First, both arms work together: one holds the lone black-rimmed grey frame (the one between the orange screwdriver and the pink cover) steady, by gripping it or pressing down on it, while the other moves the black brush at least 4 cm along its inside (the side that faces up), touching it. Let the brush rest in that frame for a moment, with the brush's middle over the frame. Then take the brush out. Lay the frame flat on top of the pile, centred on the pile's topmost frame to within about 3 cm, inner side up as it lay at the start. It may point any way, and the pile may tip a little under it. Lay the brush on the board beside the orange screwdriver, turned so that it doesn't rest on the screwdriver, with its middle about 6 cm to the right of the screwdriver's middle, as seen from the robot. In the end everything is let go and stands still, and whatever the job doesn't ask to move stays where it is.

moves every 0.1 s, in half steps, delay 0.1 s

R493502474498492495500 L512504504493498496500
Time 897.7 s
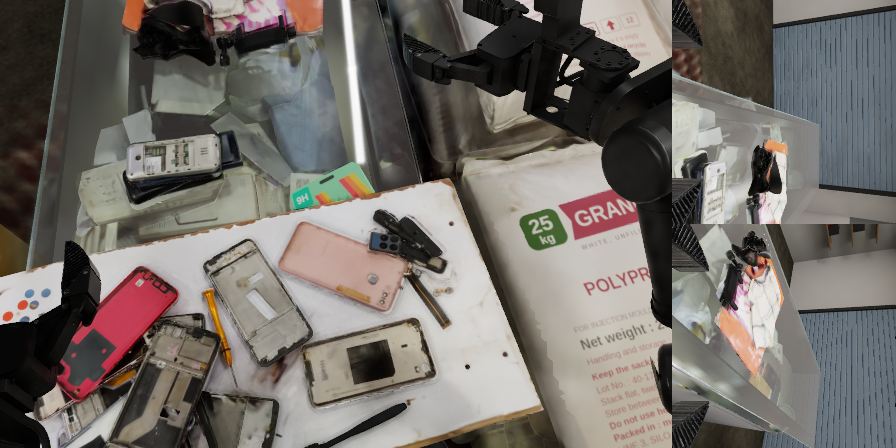C563 R525621388437524574576501565106e597639274 L414621306477523594597501524105e446654191

R485502447498484490500 L523508507485496494500
R485500434500482487492 L534498513486498493500
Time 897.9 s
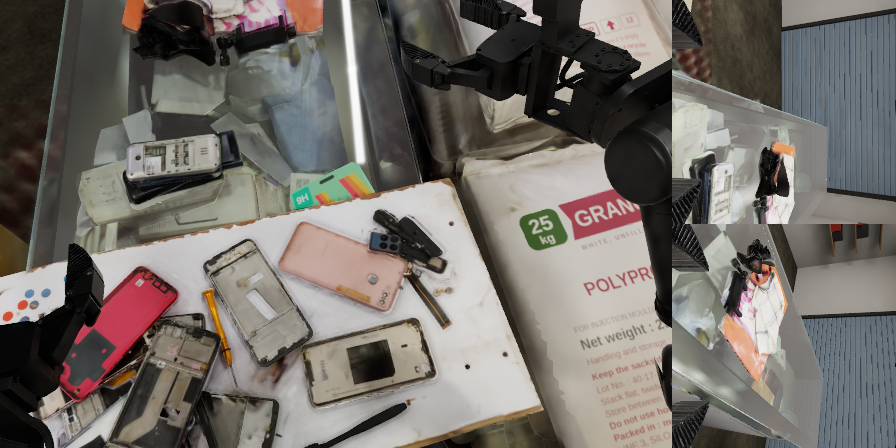C563 R522622380433528569571498570105e599638273 L417623307476531592597500525105e446654198

R486504432498480486492 L536496514484498492500
R484504431498480486494 L519508507478492491500e397460551
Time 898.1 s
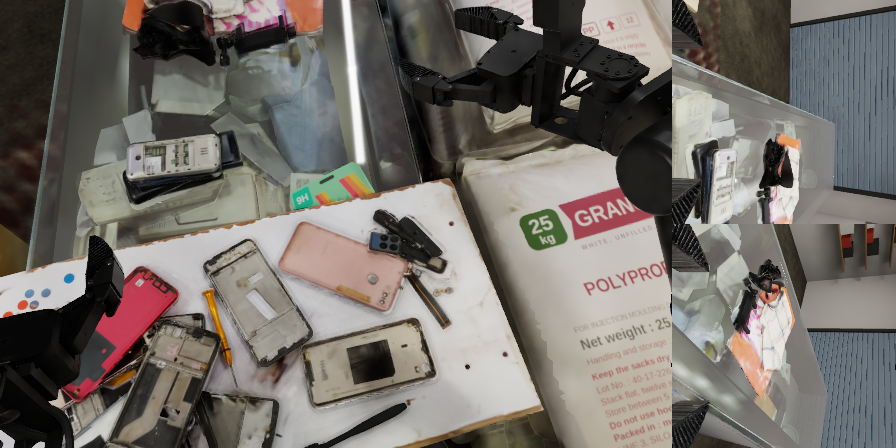C563 R521622375430531564567496575101e602637272 L420624308476533592597499525105e443653201

R493502461497490492500 L509502500481494493500e406462535
R491502457497488492494 L514500498478492491500e406458537
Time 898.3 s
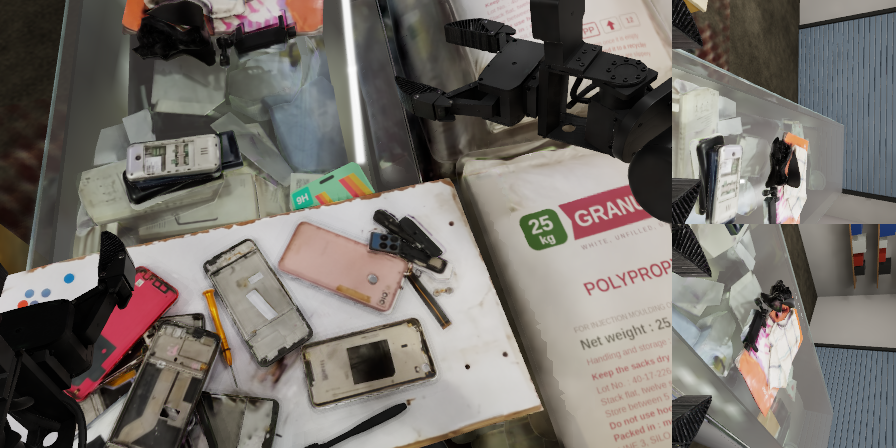C563 R520623370428534561563495578098e604636272 L422624309476537590596499527105e437651204

R487502442499482488495 L521506499474492489500e404450534
R484502431500480487500 L529514504471494487500e390438522
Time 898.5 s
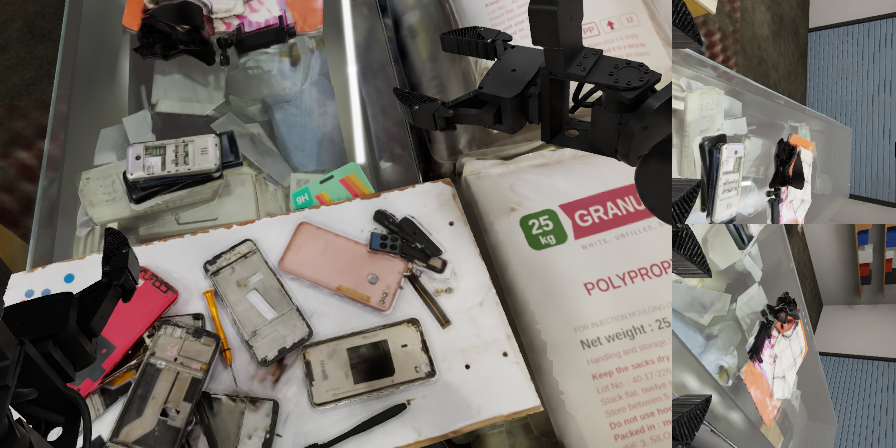C563 R518623364425537555557493582095e607634272 L424624309475542587596497529105e428647206

R492504460498490490500 L521516504477496493500e412448504
R492504460498488490495 L520514506483498498500
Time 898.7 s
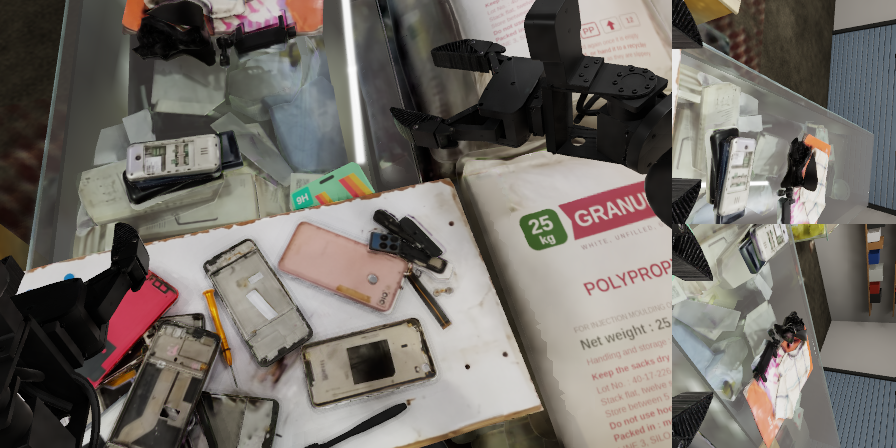C563 R517623358424540552553492584094e609633272 L426625309475551582595497532105e419641207

R486504441499482488495 L528510508483498494500
R484506431498480486500 L529512508480498494500
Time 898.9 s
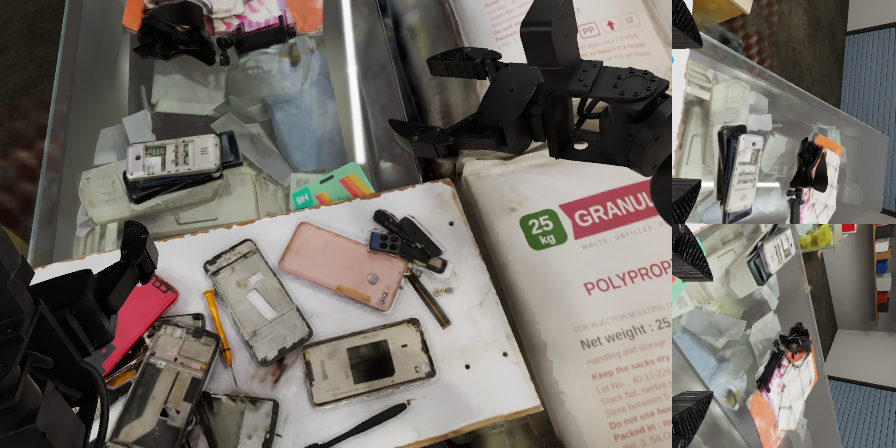C563 R515624352423544546547490588091e610631272 L429626310476557579594495533105e409633207

R492506460499488493500 L518508505488498498500e424408503
R491504461499488493494 L516508504487498500500e445414514
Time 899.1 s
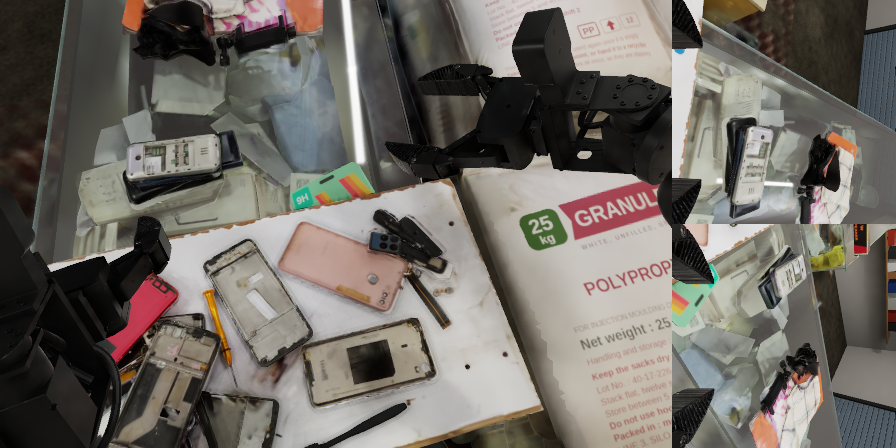C563 R514624347422546542542489590089e612629272 L431627311476561575594495534105e401623207

R487510442497484487495 L526510507482498495500
R484510431498480486500e529464508 L527508509482496495500
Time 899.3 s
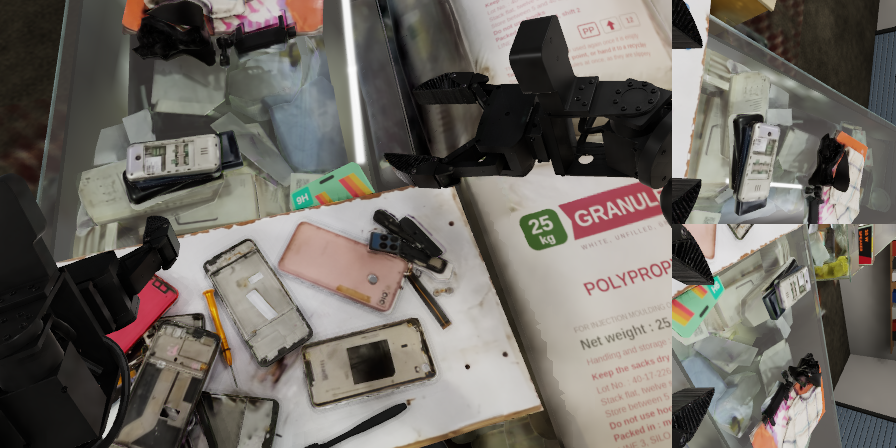C563 R513626342422550537537489592086e614627273 L434628311477566571593494535105e396615210

R488506458500488491500e527468505 L514504507489496499500e474426525
R492510462500488491494 L512504506489496499500e484436528
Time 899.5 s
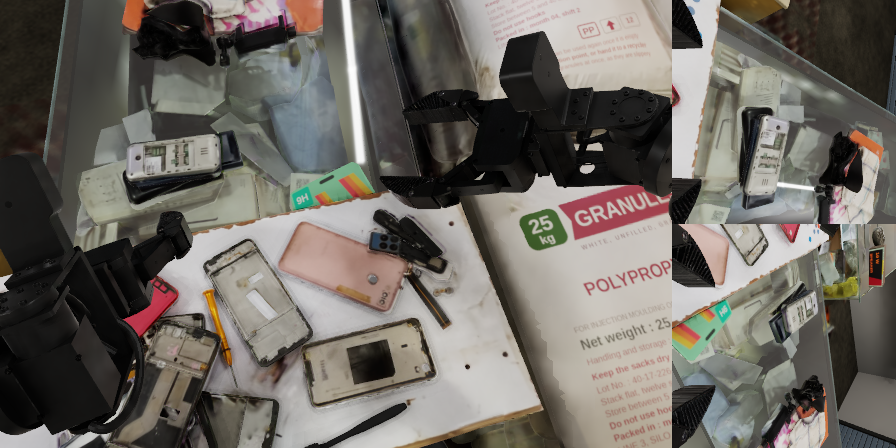C563 R511626336422553533531488594085e616624273 L436629312477570568593495537105e394607213

R486514441499482488494 L521510507483496494500
R482518430497480487495 L527510509481496493500
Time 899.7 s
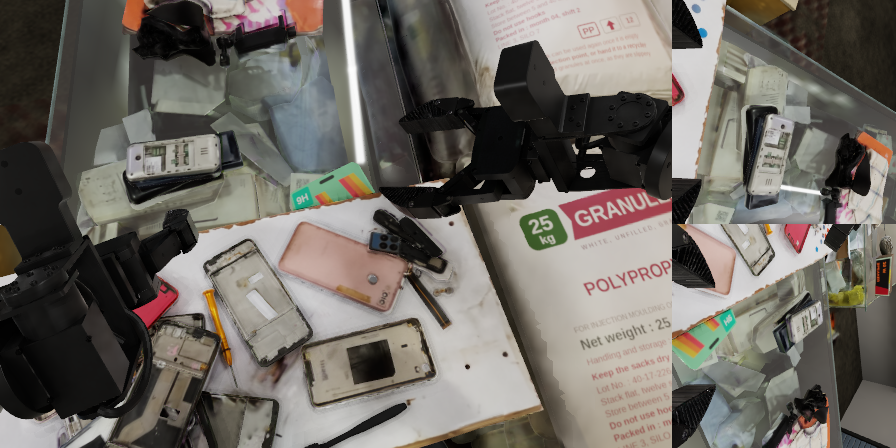C563 R510628331422556528525488596081e617622274 L439630312478575563592494539105e393601217

R488510458497486492500 L516504508490498497500e497448528
R490510459500486491495e519462512 L514504507489498499500e501458528
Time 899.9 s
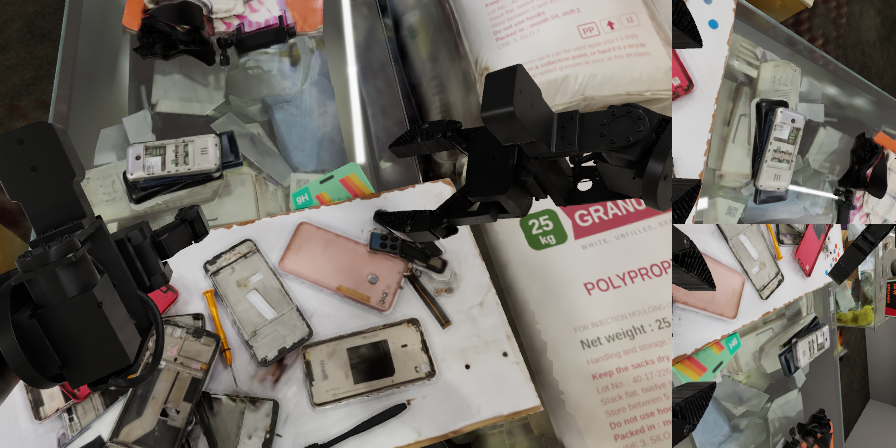C563 R508629324422559521518488598079e619619275 L441631313479579558591495540105e393595221

R486516443499482488495e522452518 L520512506482496495500
R485522434498480486500 L527514509481494493500
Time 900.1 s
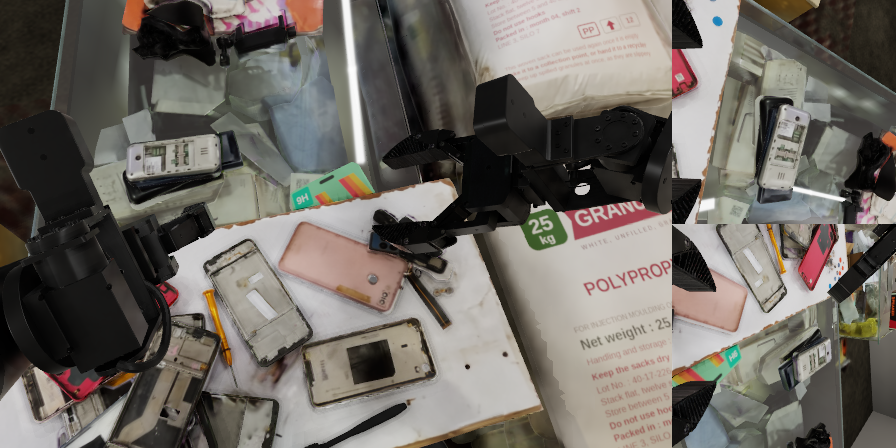C563 R507631318424563516510488599076e620615277 L444633314480583552591495542105e394592225

R489512460498488490500 L514508507489496494500
R490510459500488491494e509462518 L512508506490498497500
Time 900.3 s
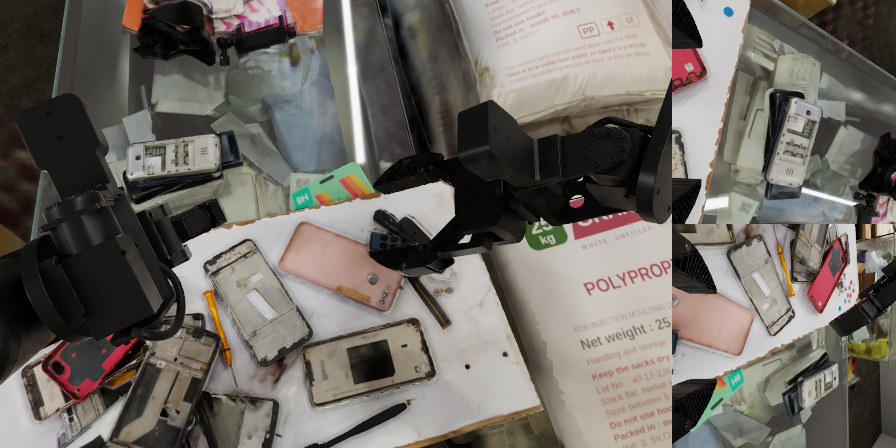C563 R506632314425565513507489599075e621613279 L445633314481585550590495543105e394590227

R488516444499482488495e510450523 L521516507483496494500e513466531
R487522435498480486500 L527520509481494493500e518462539
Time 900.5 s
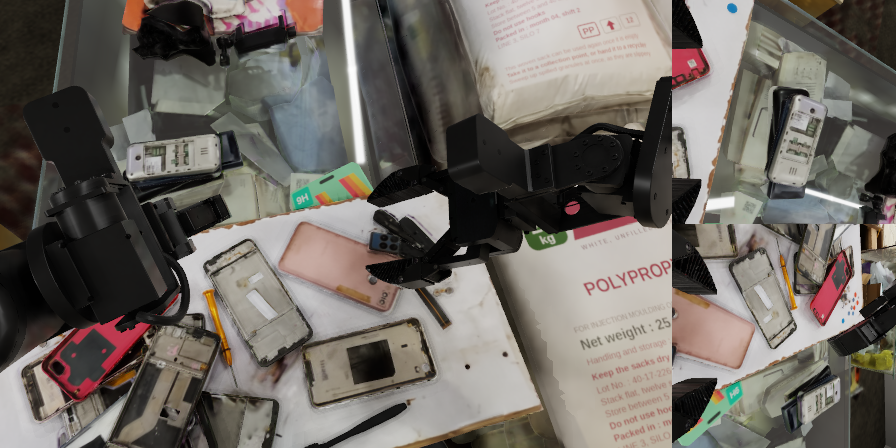C563 R505634308427568508500489599072e621609281 L448635314483588544589495544105e396588230

R491512461499488493500 L510510507490496497500
R492510460499486493494e501466521 L511512506488498496500
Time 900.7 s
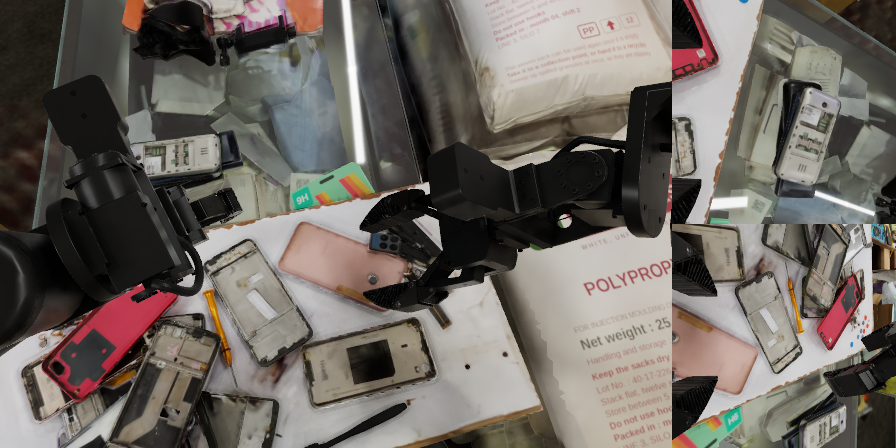C563 R503635304429570504495490599071e620606284 L449636315484590540589496546105e397585233

R492518442497482487494e491462531 L518520505483496494500
R492522433498480486495 L523524507481496493500e521468533
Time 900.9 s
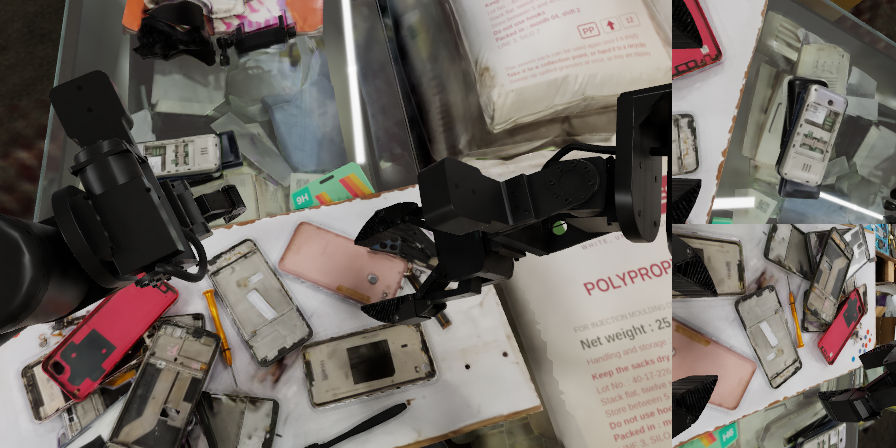C563 R503637297432573498488492599067e619604287 L451638316486593534588496548105e399584236

R495512461502488492500 L513516505489496494500e511456517
R493510461501486494495e484488523 L503512506490496497500
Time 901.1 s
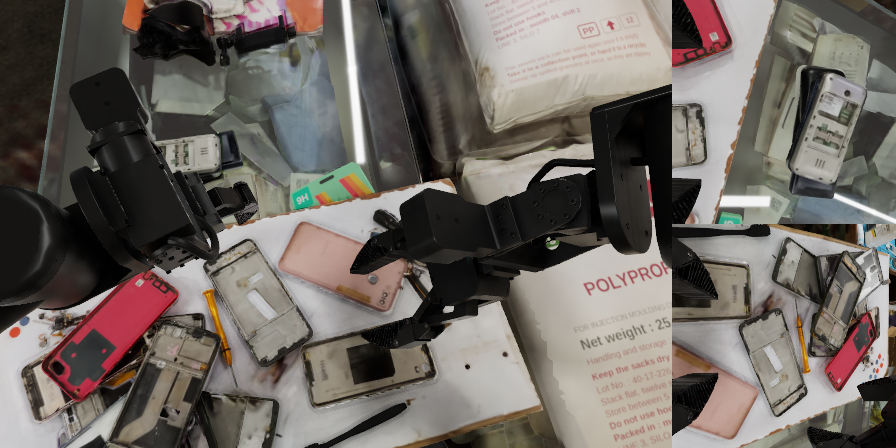C563 R502639291435576494482492598065e616603290 L454641316488595528587496549105e401581238

R496520442498482490495e473490531 L512522504485496494500
R497524431497478487500 L517528506481496493500
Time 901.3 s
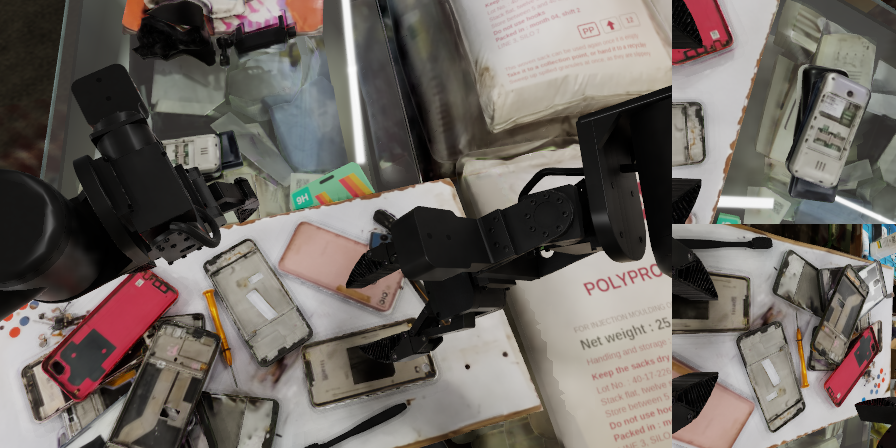C563 R502641287438578490477494597062e614603293 L455642317490597524586496550105e402580240

R497512458499486493500 L510518503487498495500e517478520
R499510463499488493494e478486525 L506518501488496496500e516476517
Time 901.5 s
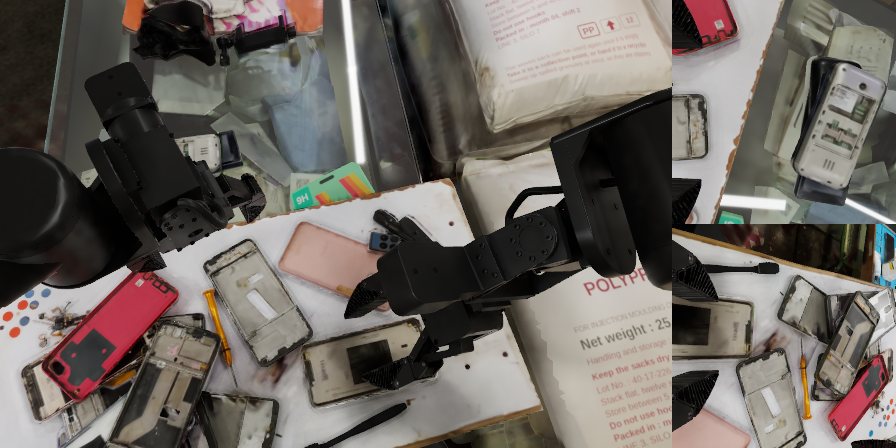C563 R502642282441580486471495596061e611603296 L457645317493598518586497551105e404579243

R503518454498486490494e476482526 L505518503488496498500
R504518457498486490500 L507522504487496495500
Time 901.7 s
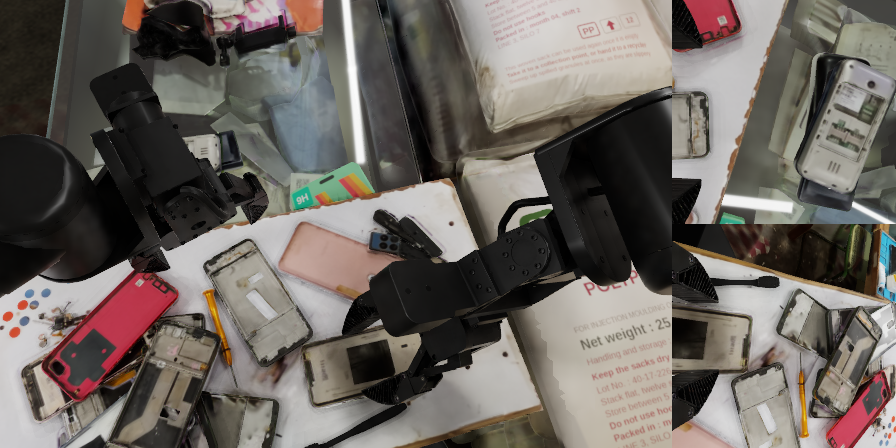C563 R502645276446582482465498594057e607603299 L457647317494599513585498553105e406578245

R503514463499488493500 L508520502488498496500
R500510473500490496500 L504516500490498497500
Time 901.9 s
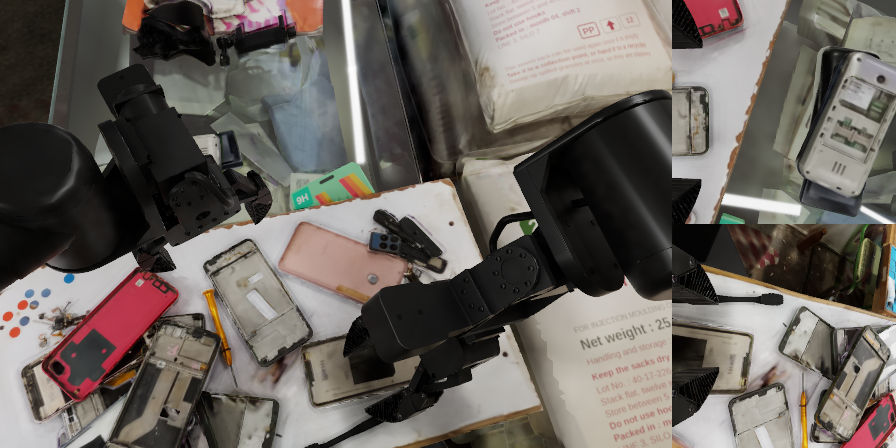C563 R502646273448583480462499593056e605603300 L458648317495599510584499554105e407579246

R500510478499494497500e496474512 L504512500495498497500
R501508480e507464508 L502510501
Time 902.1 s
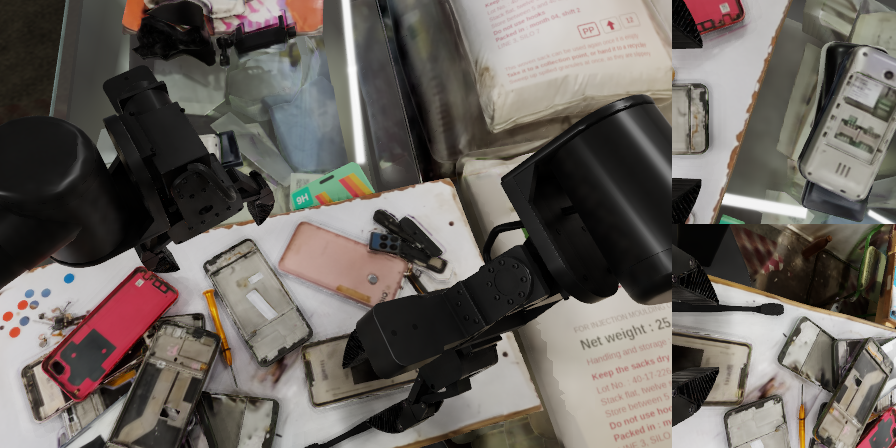C563 R502646270449583478460499592056e604602301 L458649317496600507584499554105e408579247

R507508486502498496500 L504510500
R505506487 L504510500e506492505
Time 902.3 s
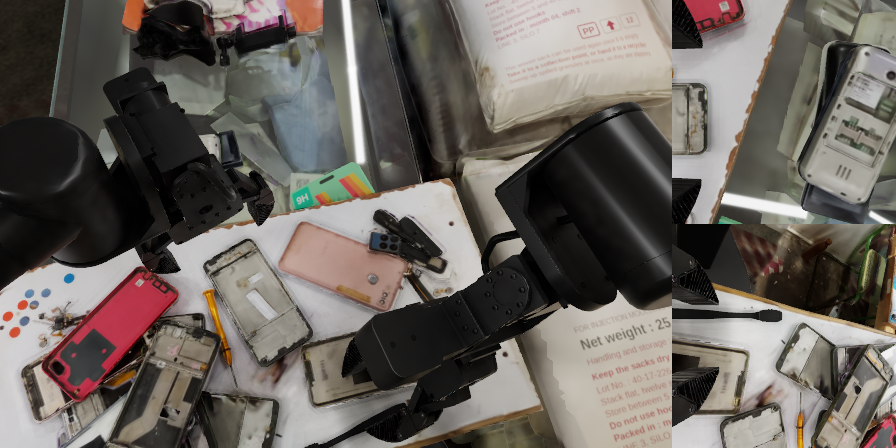C563 R503647269450584478459499591056e604600302 L459650317496600507584499554105e408579247

R502506488 L504508500497500501500e506492505
R503506486e503480504 L500506500
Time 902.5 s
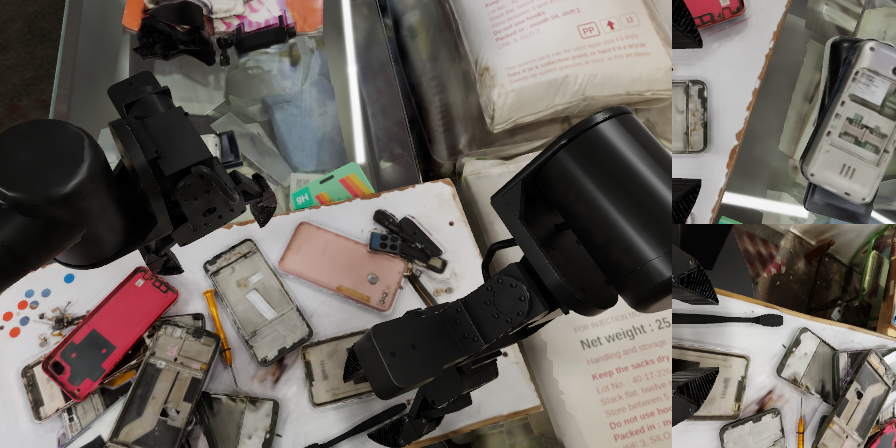C563 R503648267450584478459499591056e604599302 L459651317496600507584500554105e409579248

R502506483498498499500e503478504 L502506501
R504506493 L500506500
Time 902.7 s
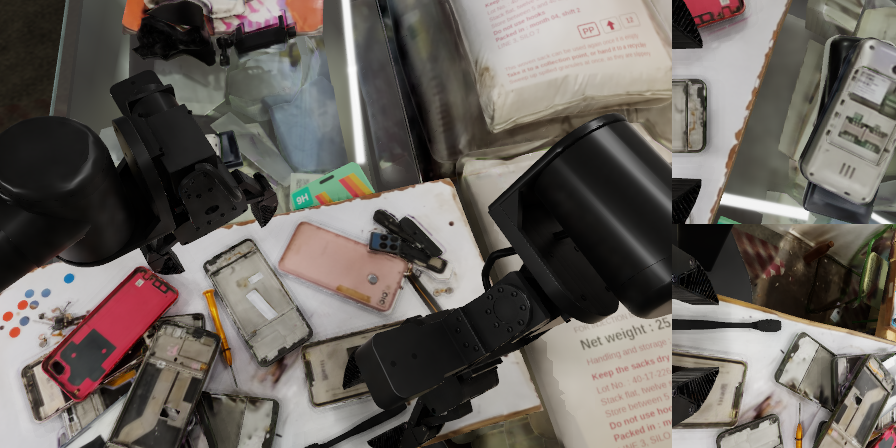C563 R503648266450584478459500591056e604598302 L459651317496600506584500554105e409579248

hold
hold
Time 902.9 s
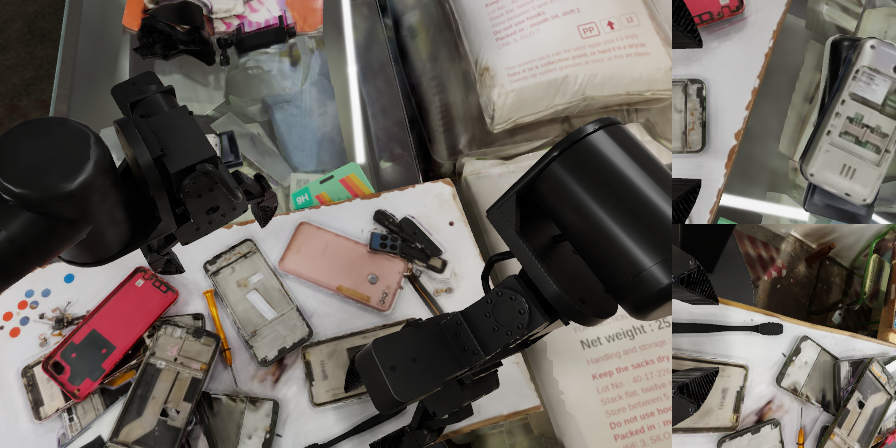C563 R503649266451584478459500591056e604597302 L459651317496600506584500555105e409579248

hold
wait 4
R504502497500500500486 L505502496498500499495
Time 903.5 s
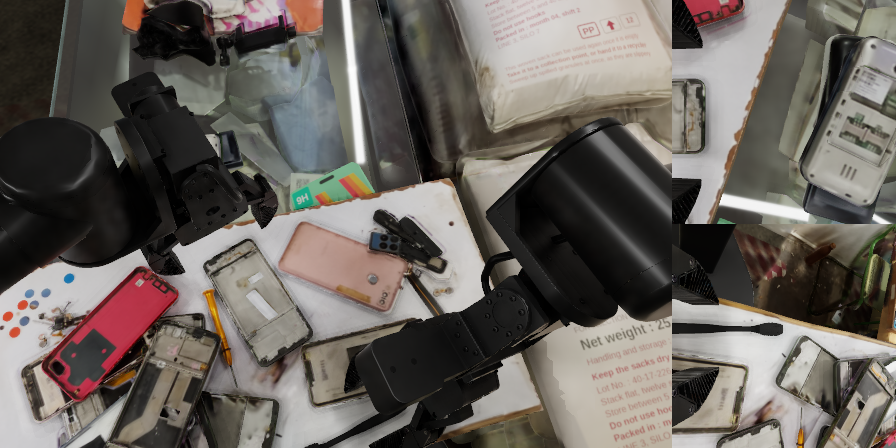C563 R503649266451584478459500591056e605597302 L459652317496600506584500554105e409579248

R507504495500498500486 L509502491498500499495
R505504496500498500490 L507502495500500500495
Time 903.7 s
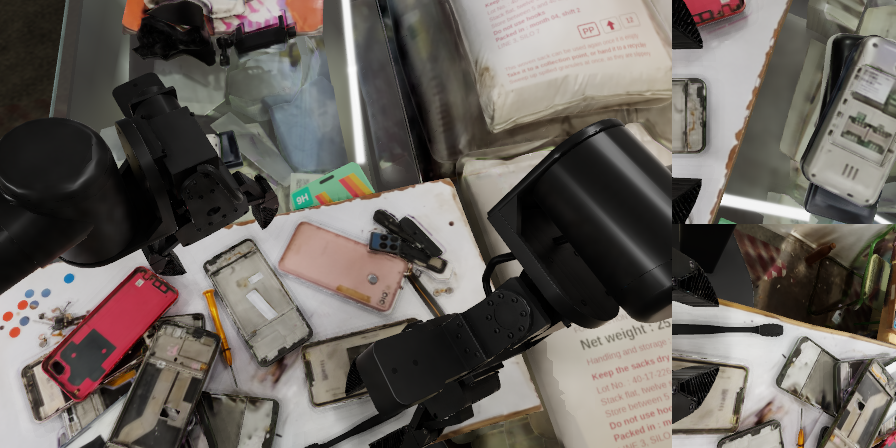C563 R504649265451584477458500591046e605597302 L460652317496600506584500554103e409579248

R504504497500500500482 L506502492500500500492
R504506497500500500484e508486497 L507504490500500500494
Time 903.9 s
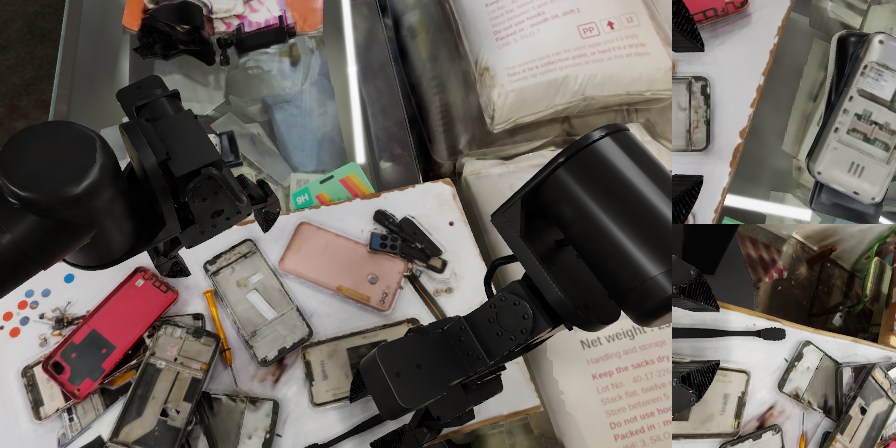C563 R504650265451584477458500591035e606596302 L461652316496600506584500554098e409579248

R504504497500500500489e507482499 L504504493500500500495
R505506498501500498492 L503506495
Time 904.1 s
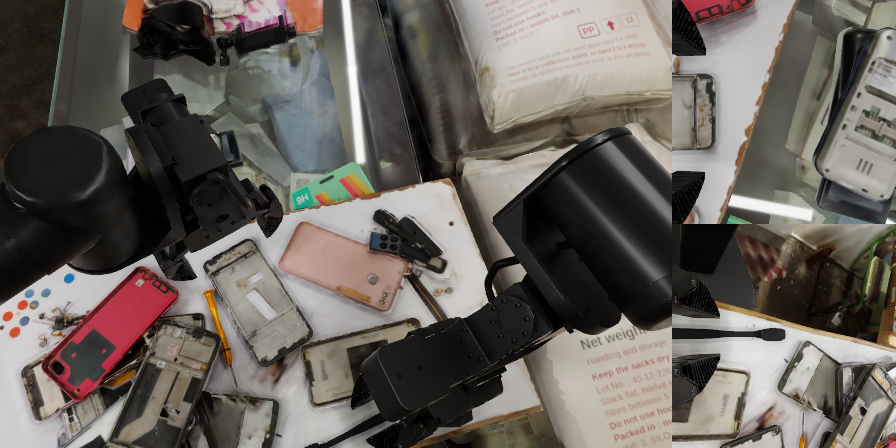C563 R504650264451584477458500591028e607595301 L462653315496600506584500554095e409580248

R504510497501500498495 L503510495
R502508496 L503508495
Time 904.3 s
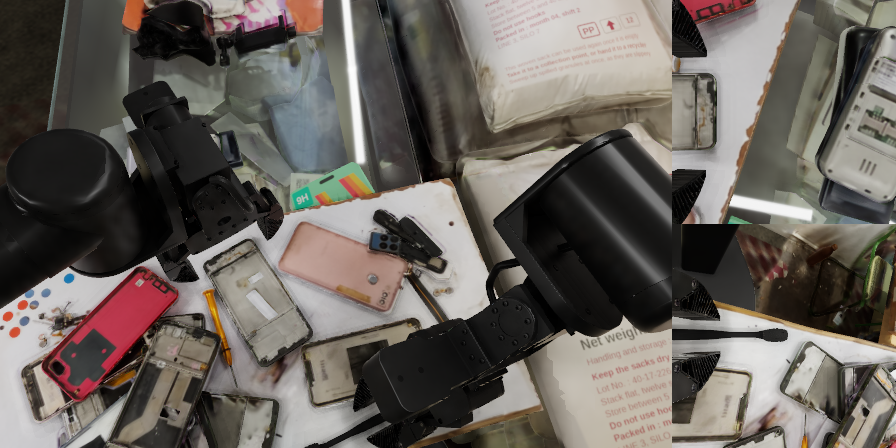C563 R505651264451584478458500591026e607595301 L462653315496600506584500554095e409580248

R501508498 L499508497
R500508500e509494496 L498508499
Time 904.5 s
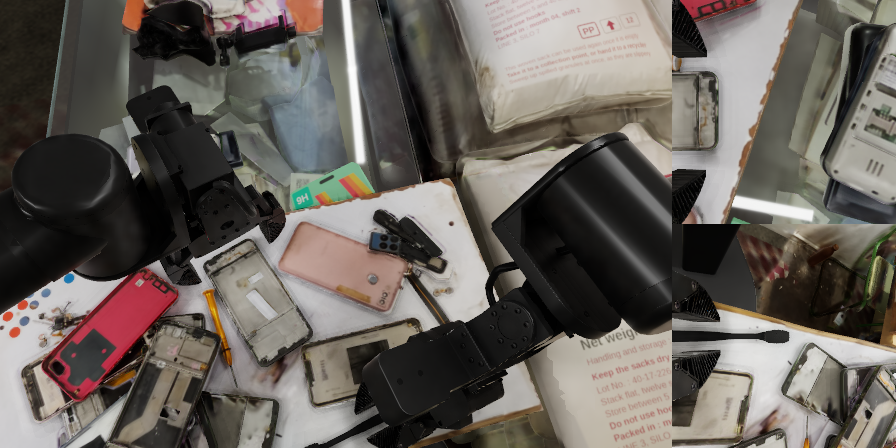C563 R505651265451584478458499591025e607595301 L463654315496600506584500554095e409580248

R502508496e509494496 L498510499
R503508499 L498508499
